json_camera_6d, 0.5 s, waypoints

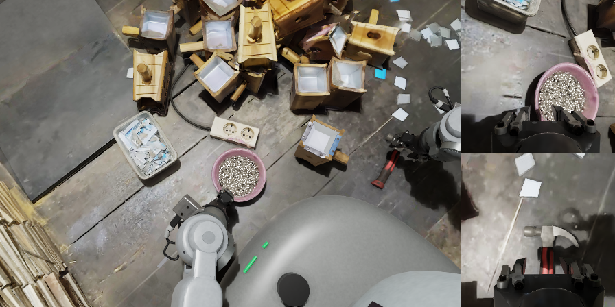R 477 -8 975, 4 12 99, 87 48 -10, 55. L -23 114 923, 10 -15 98, 63 -75 -18, 35. Camera 1012, 0 -23 -97
{"right": {"position": [0.477, -0.008, 0.975], "rotation": [0.483, -0.871, 0.087, 0.874, 0.476, -0.095], "gripper": 0.055}, "left": {"position": [-0.023, 0.114, 0.923], "rotation": [-0.769, -0.639, -0.022, 0.631, -0.754, -0.183], "gripper": 0.035}}

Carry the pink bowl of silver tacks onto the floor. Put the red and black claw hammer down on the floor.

{"right": {"position": [0.481, -0.006, 0.979], "rotation": [0.506, -0.858, 0.088, 0.861, 0.496, -0.117], "gripper": 0.055}, "left": {"position": [-0.024, 0.114, 0.924], "rotation": [-0.764, -0.645, -0.026, 0.638, -0.749, -0.179], "gripper": 0.034}}
